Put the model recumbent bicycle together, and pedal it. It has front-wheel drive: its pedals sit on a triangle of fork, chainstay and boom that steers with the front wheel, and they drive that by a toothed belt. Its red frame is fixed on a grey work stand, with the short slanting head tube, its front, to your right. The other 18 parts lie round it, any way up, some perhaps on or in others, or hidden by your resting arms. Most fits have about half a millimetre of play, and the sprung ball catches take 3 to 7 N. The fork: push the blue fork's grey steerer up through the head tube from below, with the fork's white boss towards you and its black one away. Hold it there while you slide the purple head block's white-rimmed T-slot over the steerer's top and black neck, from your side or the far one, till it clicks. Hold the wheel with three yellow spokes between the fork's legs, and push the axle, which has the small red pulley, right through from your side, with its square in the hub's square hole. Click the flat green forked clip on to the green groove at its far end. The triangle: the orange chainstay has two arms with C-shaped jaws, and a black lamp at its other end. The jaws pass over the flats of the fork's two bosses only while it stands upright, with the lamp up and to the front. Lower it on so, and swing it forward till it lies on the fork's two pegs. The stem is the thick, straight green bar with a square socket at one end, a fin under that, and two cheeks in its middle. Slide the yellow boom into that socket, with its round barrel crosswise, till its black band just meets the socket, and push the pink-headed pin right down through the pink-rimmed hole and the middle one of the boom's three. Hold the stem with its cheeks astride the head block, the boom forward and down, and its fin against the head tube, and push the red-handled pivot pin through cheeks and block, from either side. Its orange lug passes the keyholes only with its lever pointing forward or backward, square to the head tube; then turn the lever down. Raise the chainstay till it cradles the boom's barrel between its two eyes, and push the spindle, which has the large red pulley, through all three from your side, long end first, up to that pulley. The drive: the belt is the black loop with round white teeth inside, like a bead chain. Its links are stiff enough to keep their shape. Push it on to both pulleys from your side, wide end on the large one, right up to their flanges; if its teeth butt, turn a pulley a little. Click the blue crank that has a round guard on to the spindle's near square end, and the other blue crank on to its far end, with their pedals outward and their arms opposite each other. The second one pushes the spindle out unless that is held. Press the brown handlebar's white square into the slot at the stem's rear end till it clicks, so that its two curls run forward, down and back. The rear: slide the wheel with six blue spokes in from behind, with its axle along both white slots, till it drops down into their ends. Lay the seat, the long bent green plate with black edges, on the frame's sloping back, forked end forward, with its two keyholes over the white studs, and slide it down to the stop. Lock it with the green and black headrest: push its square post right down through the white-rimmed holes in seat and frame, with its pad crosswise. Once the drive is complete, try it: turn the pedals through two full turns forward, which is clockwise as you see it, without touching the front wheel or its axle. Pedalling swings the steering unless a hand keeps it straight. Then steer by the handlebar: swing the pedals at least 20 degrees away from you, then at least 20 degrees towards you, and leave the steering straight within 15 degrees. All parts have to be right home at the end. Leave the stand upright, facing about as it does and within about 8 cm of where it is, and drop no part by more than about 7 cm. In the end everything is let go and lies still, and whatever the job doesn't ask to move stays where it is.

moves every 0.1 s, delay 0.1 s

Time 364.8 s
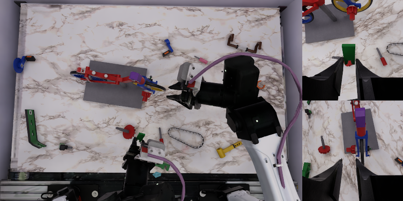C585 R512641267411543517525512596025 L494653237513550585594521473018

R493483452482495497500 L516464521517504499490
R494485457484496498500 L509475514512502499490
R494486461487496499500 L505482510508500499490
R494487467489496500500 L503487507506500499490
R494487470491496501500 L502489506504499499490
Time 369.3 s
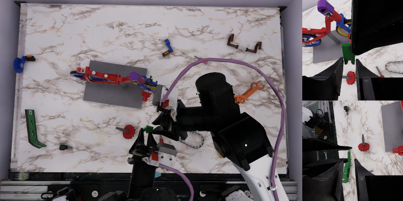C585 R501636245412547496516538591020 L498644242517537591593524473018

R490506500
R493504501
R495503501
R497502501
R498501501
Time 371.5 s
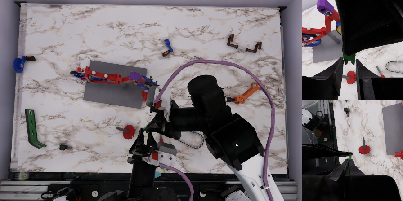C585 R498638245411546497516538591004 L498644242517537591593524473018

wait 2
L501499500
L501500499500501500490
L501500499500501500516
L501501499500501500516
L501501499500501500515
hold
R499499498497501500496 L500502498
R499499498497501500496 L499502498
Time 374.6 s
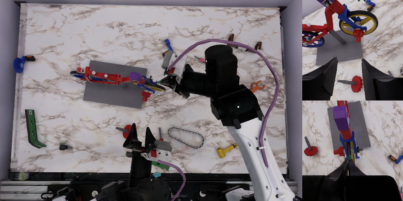C585 R508653281418551526532504595004 L494661247511528595591536479040

R490525524509496496496 L511538526507506506505
R490519519508496497496 L511534524507506504500
R492514515507497497496 L510526518505506503500
R490515511505497497496 L509521515505506502500
R489517508503497497496 L508517512504506502500
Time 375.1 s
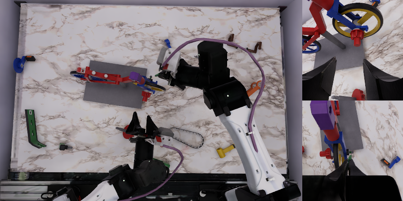C585 R507659286419551527530498595004 L495671255510522597588543480044

R488517507503497497496 L506520511503505502500
R488517506502497497496 L504522510502505504500
R489517506502497497496 L504521508502505504500
R490516505502497497496 L504519506501505503500
R490515505502497497496 L504519505501505503500
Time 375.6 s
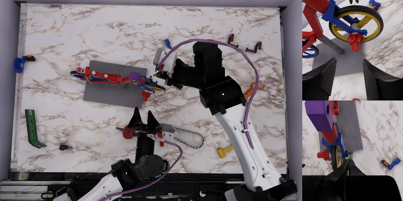C585 R506661286419553526529497596004 L496675258511519598588545482044

R491515505502497497496 L504519505501505503500
R490515505501497498496 L503520506501505504500
R491514505501497498496 L502518504500505504500
R492512505502498498496 L502515502500504503500
R492509505502498498496 L502512500499504503500
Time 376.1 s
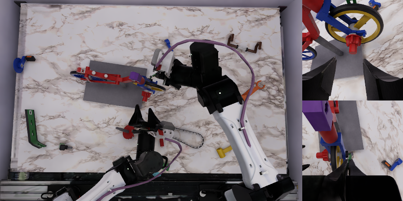C585 R505663286419554525528498596004 L496677260511517598587546482044

R492508504502498498496 L502512499499504503500
R493508504502497499496 L502513499499504503500
R493508504502497499496 L502513499499504503500
R494507504502498499496 L501512499499504503500
R496505503 L501509499499503502500
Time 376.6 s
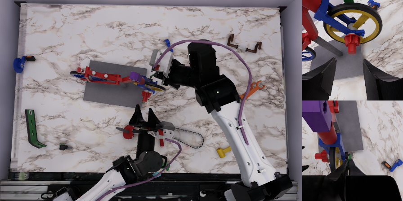C585 R504665287420554525527497596004 L496679260512517598586547481044

R498500502 L501503500
R500497502
R500498501
hold
hold
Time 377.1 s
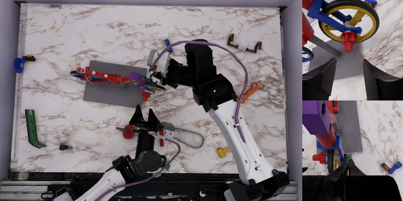C585 R503665288419554525526495596004 L497680260515518597585547478044

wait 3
L499502507500500501500
L500503512
L500503514
L504500514
L508494513
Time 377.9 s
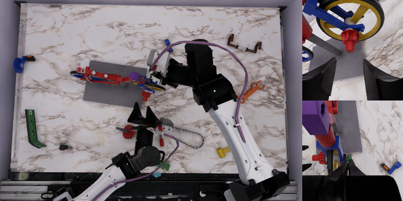C585 R503665288420554525526495596004 L495684263513520597584550479044

L510490513502501498500
L510489513502501498500
L510489513502501497500
L509490512502501497500
L509491511502501498500
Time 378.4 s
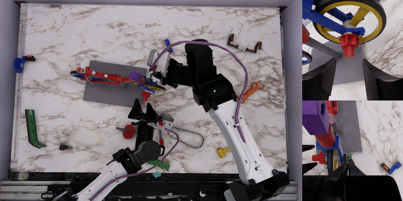C585 R503665288420554525526495596004 L495684267513521597584550478044

L509490508502501498500
L509488506502501497500
L508487505503501497500
L508488504503501497500
L508488504503501497500
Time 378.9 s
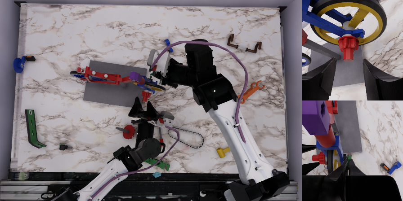C585 R503665288420554525526495596004 L496685268513520597584551478044

L507489504502501497500
L505493502
L502497501
hold
L500500500500500500460
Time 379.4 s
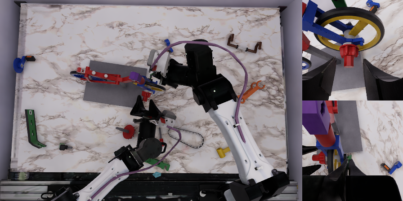C585 R503666288420554525526495596004 L498682269514518597585549478044

L499500500500500500460
L499500500500500500468
L499501499500500500486
L499501499500500500486
L499501499500500500486
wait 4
R500501499 L499501500
R500503498499500499496 L500501501
R499504498
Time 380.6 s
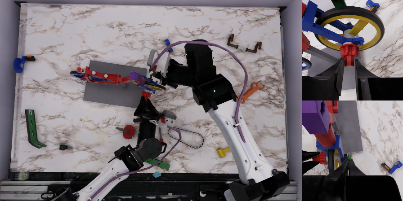C585 R503666287420555524526496596004 L498682269514518597585549478015

R498504499
R498505499
R498506499
R498505501
R497504502
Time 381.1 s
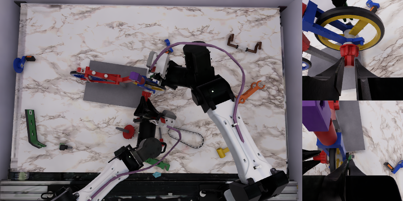C585 R503668286420556524526497596004 L498682269515518597585549478015

R497504502
R497504502
R497503502
R498501502
R498500502
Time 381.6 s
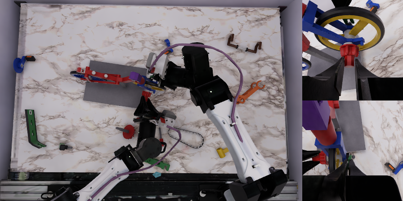C585 R502670286420555524526497596004 L498682269515518597585548478015

R498500502
R498500501
hold
hold
hold
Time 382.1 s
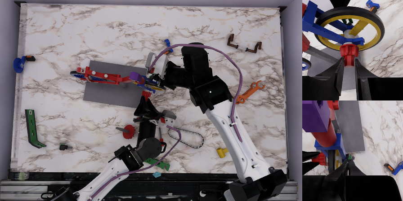C585 R502670287420555524526496596004 L498682269515518597585548478015

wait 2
R500503500
R499504501
R499506501
R498506501
R498508501
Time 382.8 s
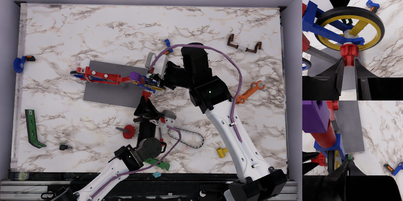C585 R502670287420555525526495596004 L498682269515518597585548478015

R498509501
R499511501
R499513500498500499496
R499514500
R499513500498500498496
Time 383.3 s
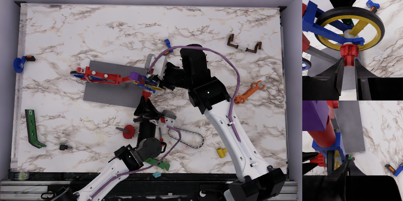C585 R501672287420555524526495596004 L498682269514518597585549478015

R500516500497500498496
R500518499496501497496
R501519499496500497496
R501519499496500497496
R501518499496500498496
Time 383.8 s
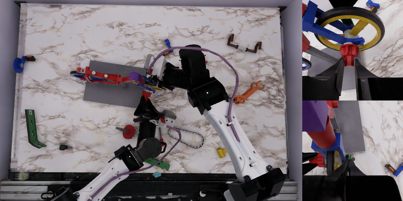C585 R501673287421555525527495596004 L498682269514518597585549478015

R501518499496500498496
R501517499496500498496
R501517499496500498496
R501517498496500498496
R501517499496500498496
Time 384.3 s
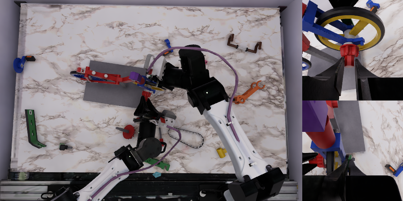C585 R501673287420555525527495596004 L498682269514518597585549479015

R502515498496500498496
R502511498496500498496
R502511498496500498496
R504516496495501497496
R505520495494501496496
R505523495493501495496
R506525494492501495496
R506526494492501495496
R507528493491501494496
R507531492490501494496
R508534491489501493496
R508534491489501493496
R508534491489501493496
R508534491489501493496
R508534491489501493496
R508534491489502493496
R508534491489502493496
R508534490489501493496
R508534490489501493496
R508534490489501493496
R508534490489501493496
R508534490489501493496
R506522494493501495496
R504511497496501498496
R502501500499500500496
R500490504503500502496
R500490504503500502514
R500491503503500501505
R500491503
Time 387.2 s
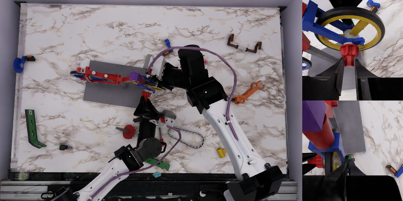C585 R501674287420555524526496596013 L498682269514518597585549479015

R500491503503500501500
R500490503503500502500
R500490503503500502500
R500490503503500502500
R505491500501500501500
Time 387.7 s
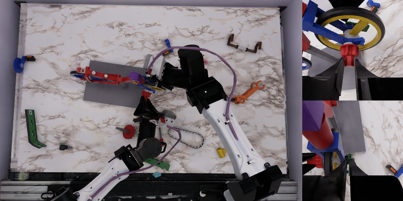C585 R501674287420555525527495596008 L498682269514518597585549479015

R510492497500500500500
R521485493
R531478489
R529477489
R521474490
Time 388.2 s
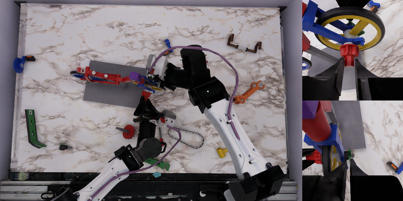C585 R506675287422557525528497596008 L498682269514518597585549479015

R509476490502498502500
R503482489501497502500
R501485490501497501500
R501485490501497502500
R501485492502497502500
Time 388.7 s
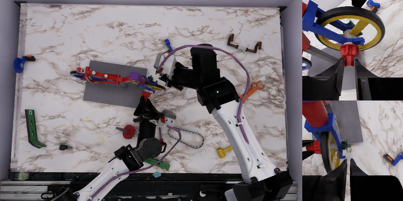C585 R509672286422557525528497596008 L498682269514518597585549479016

R500487495502498502500
R500493498
hold
R501505501
R501505502
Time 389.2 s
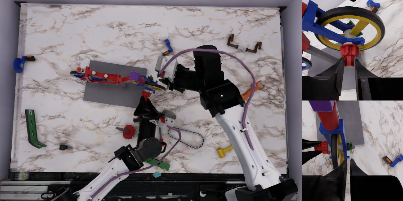C585 R508668284420555525526495596008 L498682269514518597585549479016

R501505502
R501504502
R500504501
R500504501
R500504501
R501504501
R501504501
R500504501
R500503501
R500503501
R500503502
R500503501
R500502501
R500502501
R500502501 L501500500
R500502501 L503499500499496500490
L504499499497491500490
L506498499495485500490
L507497499494481499490
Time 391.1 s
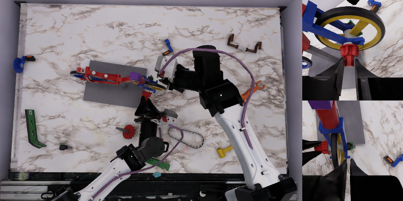C585 R508669284420555524526496596008 L498682269510520598585550482015

L504498499496485498490
L502499499498491497490
L500499499500496496516
L500499499500498496516
L500499499500498497515
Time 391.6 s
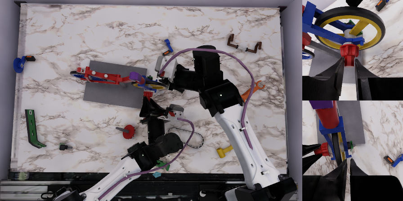C585 R508669284420555524526496596008 L500682269497524597586551490029

L500497499501498497500
L500496500502498498500
L499496500
L499496500
L499495494
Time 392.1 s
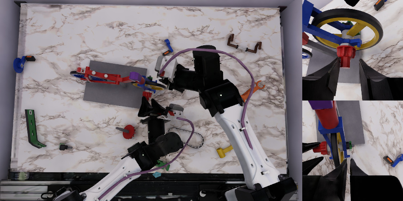C585 R508669284420555524526495596008 L500682269497525597586549490030

L500494488
R507503499499500497510 L500491475
R515507497498499493510 L501489463
R522510495498499491518 L499490467
R527511494497498489512 L493491477
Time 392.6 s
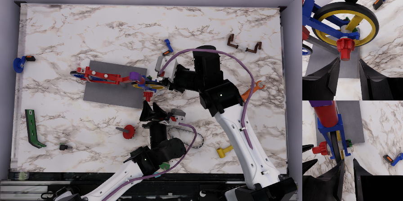C585 R510670284422558524526495596020 L503681262498524597587548490030

R534512492497497486519 L489493490
R539513490497496483511 L486497495
R544514488497495481510 L487497496
R547516486496494480500 L488497496
R540513487496495482500 L490496497
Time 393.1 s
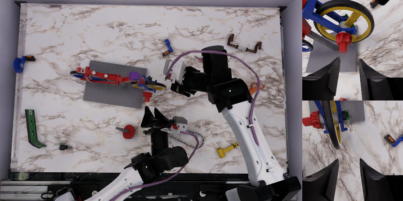C585 R524676282433571521523494597040 L502680259497524597587549491030

R541514486496494482500 L494496498
R542514485496494481500 L497498500
R538511487496495484500
R541512487496495483500 L500502500
R543513486495495482500
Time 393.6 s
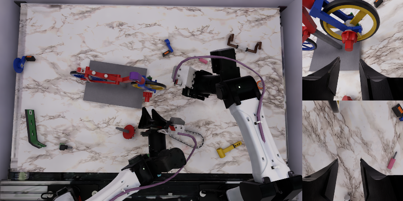C585 R538682279447584516518493598040 L500679259496523597587549492030

R538512486495495483500
R541514484494495482500
R544516483494494481500
R540515482493495483500
R543518480492495482500
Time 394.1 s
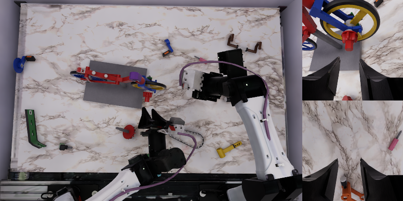C585 R550686278462592513514491599040 L500679259496523597587549492030

R545518479492495481500
R540516480492495483500
R540515481492495483500
R538511483493495484500
R535512482493495485500
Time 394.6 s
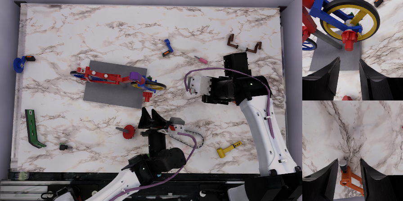C585 R564691274480598509509493599040 L500679259496523597587549492030

R530510483493496487500
R525507485494496489500
R521504488495496491500
R519504489495497492500
R517503490496497493500
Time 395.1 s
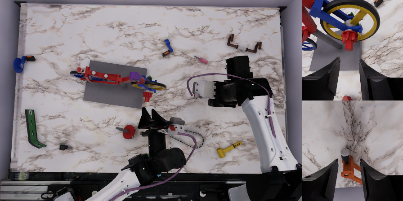C585 R573695271493600504506497600040 L500679259496523597587549492030

R515502491496497494500
R514503491496497494500
R513502491496498495500
R513502491496498495500
R510501491496498496500
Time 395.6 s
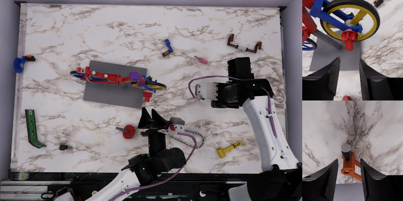C585 R577697270498600503504498600040 L500679259496523597587549492030

R507500492496498497500
R505500493497498498500
R504500493497499498500
R503500492497499499500
R503499492496499499500
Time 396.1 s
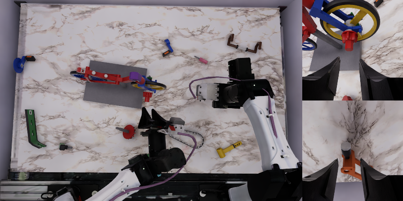C585 R578697270499600503504498600040 L500679259496523597587549492030

R503499492496499499500
R502498493497499499500
R502498494
R501498496
R500498498
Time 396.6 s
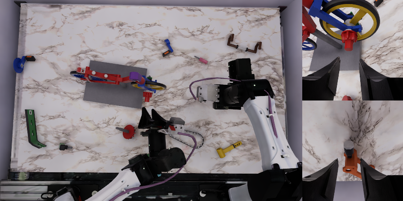C585 R579697268500600500503500600040 L500679259496523597587549492030

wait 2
R500498502
R500499502
R500499502
R499499502
R499499502
R500499502
R500499502
R500499502
R500499502
R499499502
R500499502
R500499502
R500500502501500504500
R501502503502501509500
R501504503502500512500
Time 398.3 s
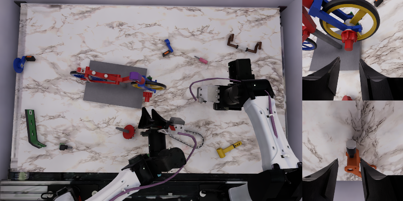C585 R579697268499600499503501600040 L500679259496523597587549492030

R499505503501500514500
R495506501501498514500
R492507500500498515500
R492508499500498515500
R493509498500498515500
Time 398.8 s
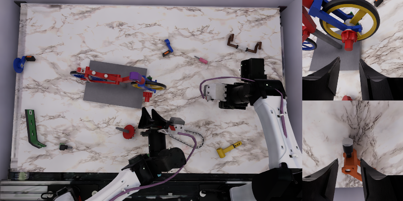C585 R582698269488599501505499600040 L500679259496523597587549492030

R491514498499498513500
R489519497499498510500
R487521496498498508500
R488522496498498507500
R489520497498498506500
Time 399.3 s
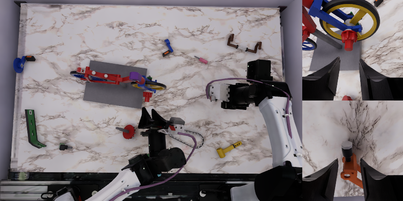C585 R581700269479598503505498600040 L500679259496523597587549492030

R490521498498498505500
R490522497497499504500
R490522496497499504500
R491519495497499504500
R491516495497499504500
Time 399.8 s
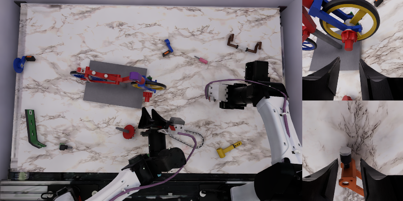C585 R581704270477597504504497600040 L500679259496523597587549492030

R491513496497499504500
R491512495497499503500
R491512494496499503500
R491512494496499503500
R492511494496499503500
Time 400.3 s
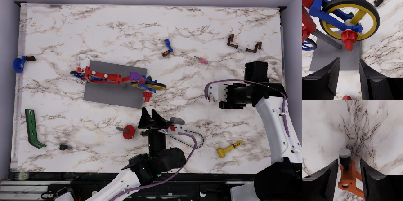C585 R580705270477597504504497600040 L500679259496523597587549492030

R493508495497499503500
R495503498
R496500500
R498499501
hold
